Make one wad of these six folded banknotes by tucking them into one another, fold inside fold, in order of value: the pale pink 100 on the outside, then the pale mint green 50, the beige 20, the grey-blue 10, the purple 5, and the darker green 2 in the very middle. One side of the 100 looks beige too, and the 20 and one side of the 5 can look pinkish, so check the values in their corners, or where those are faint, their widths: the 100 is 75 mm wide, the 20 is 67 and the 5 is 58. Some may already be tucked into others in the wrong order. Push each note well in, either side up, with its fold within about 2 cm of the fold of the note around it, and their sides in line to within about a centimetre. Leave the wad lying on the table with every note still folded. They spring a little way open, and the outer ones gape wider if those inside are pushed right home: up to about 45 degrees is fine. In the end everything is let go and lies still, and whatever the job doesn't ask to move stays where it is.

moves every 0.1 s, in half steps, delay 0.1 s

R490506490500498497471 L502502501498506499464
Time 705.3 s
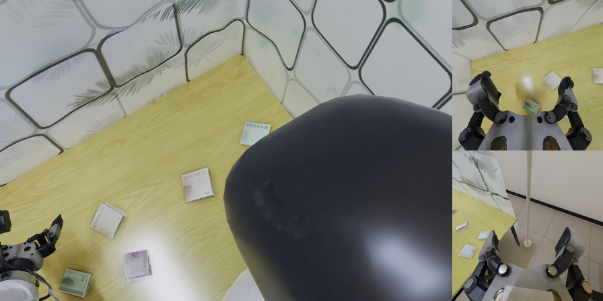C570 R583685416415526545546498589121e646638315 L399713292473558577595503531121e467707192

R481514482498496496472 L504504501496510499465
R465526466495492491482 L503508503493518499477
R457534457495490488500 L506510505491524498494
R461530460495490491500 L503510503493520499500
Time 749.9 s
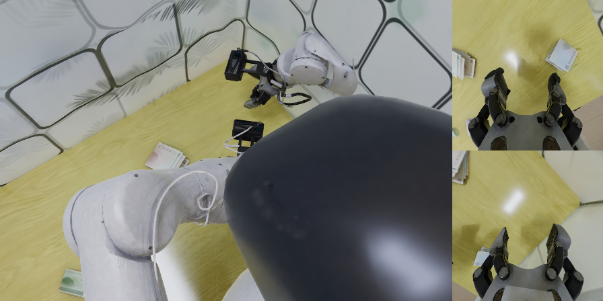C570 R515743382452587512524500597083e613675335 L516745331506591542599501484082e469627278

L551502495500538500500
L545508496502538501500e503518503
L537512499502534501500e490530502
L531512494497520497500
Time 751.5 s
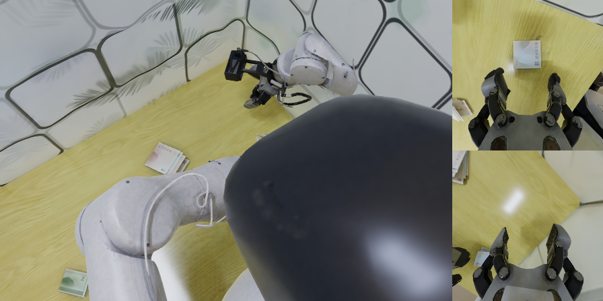C570 R515743382452587512524500597083e613675335 L534750329526591533577501437082e467640279

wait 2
L500508500
L499516502
L500524503
L505526504e494542495
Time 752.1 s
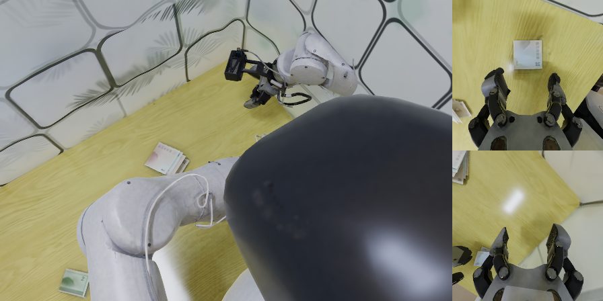C570 R515743382452587512524500597083e613675335 L534752330526591533578501437082e467642278

L505522504e489544494
L504518501
L503514503
L502508501
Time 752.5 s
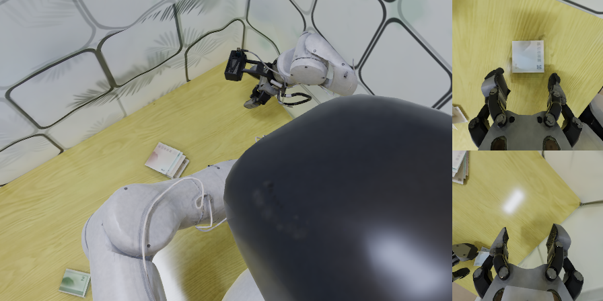C570 R515743382452587512524500597083e613675335 L535756330526591533578501437082e466648278

L504508501500500500495e494526495
L506512502500500500495e494532492
L506514502498496499492
L503508503498498499492
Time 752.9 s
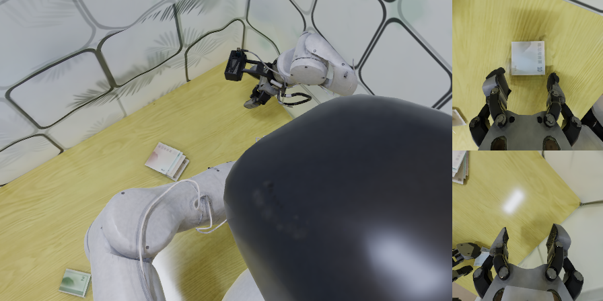C570 R515743382452587512524500597083e613675335 L535758331526591533578501437077e465652277

L504502501500500500492
L503500500500500500492
L503500500500500500492e497508497
L501500498500500500492
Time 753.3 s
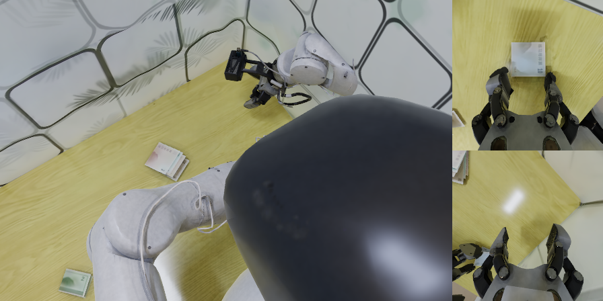C570 R515743382452587512524500597083e613675335 L535759331526591533578501437066e466653277

L501500498500500500492
L500500500500500500492
L501500498500500500495
L500488500500496500495
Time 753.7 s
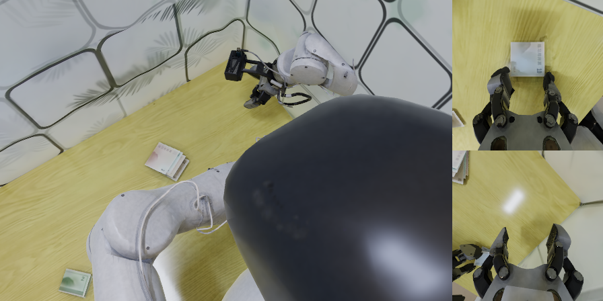C570 R515743382452587512524500597083e613675335 L535759331526591533578501437063e465653277

L500476500500492500506
L500452500500482500500
L500434500500474500500e472490493
L497432497501470498500e469498490
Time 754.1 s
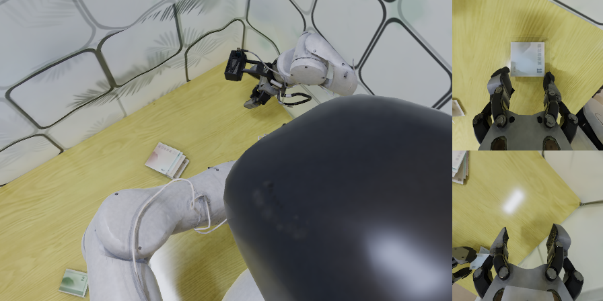C570 R515743382452587512524500597083e613675335 L534753331521591536584502446063e463651276

L494442492500466497500
L486456486500466497500
L480464486500466497500
L476470485500464497500
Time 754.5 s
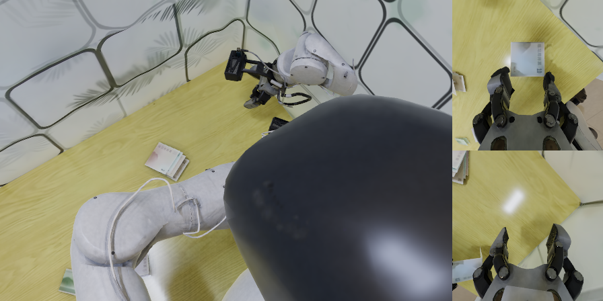C570 R515743382452587512524500597083e613675335 L531742330511591540595502469063e459650275

L479472485501464498500
L478480482498462499500
L473482488502464501500
L461486494503462505500e543408520
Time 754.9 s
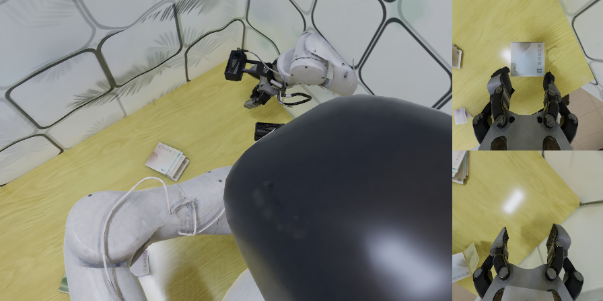C570 R515743382452587512524500597083e613675335 L527738326503591541600498495063e458646275

L455492492503458505500e537432512
L459494490503458505500e528460507
L465496489502460504500
L472500487502464501500
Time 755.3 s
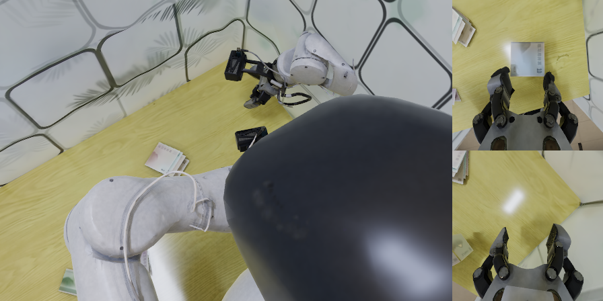C570 R515743382452587512524500597083e613675335 L520736324489591540597501525063e464634278

L476502485500464500500e509498502
L476506485500464500500e519484505
L474506494502464501500
L471510492502464501500
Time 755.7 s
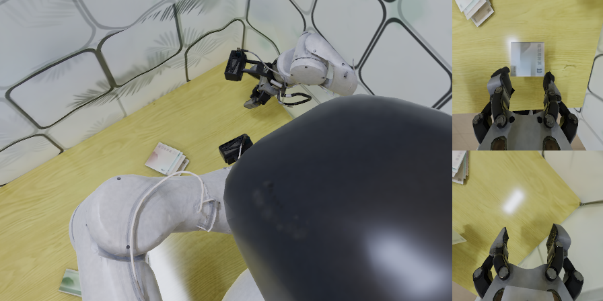C570 R515743382452587512524500597083e613675335 L514737321478591535586501551063e466634278

L472514490503464500500
L471518492500464500500e510504503
L468518495500462500500e506510502
L454522512502464501500
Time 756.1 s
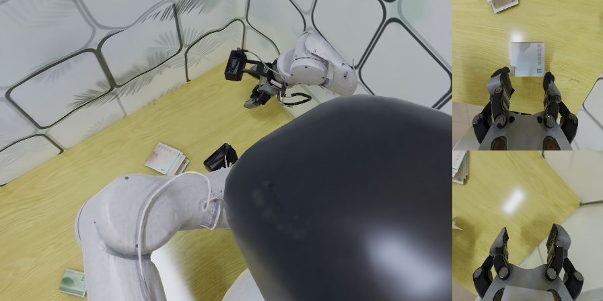C570 R515743382452587512524500597083e613675335 L508740319469591528569501573063e467635279

L449528518500470500500
L460520517500480500500
L470518514500488500500
L473520514501492498500e483526496
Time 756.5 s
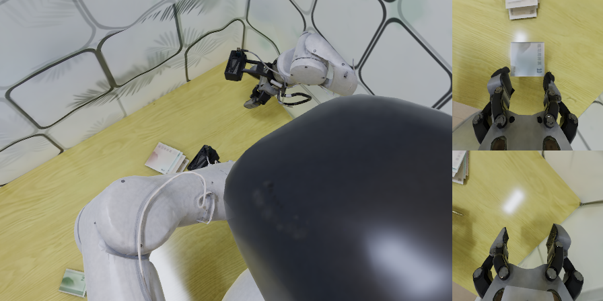C570 R515743382452587512524500597083e613675335 L499744321464591522554501584063e466639278

L473520514501492498500e481528495
L480518509498492499500
L487512510
L487510510
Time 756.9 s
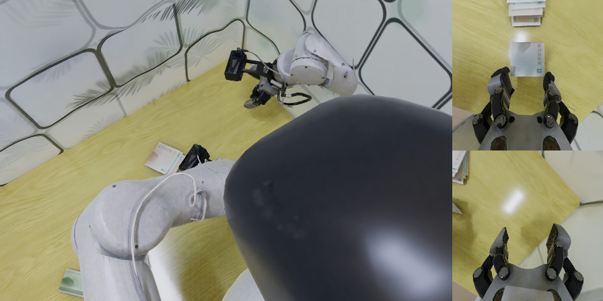C570 R515743382452587512524500597083e613675335 L494748324463591520550501586063e464642278

L488510505500498500500
L489510504
L491510505
L491512505
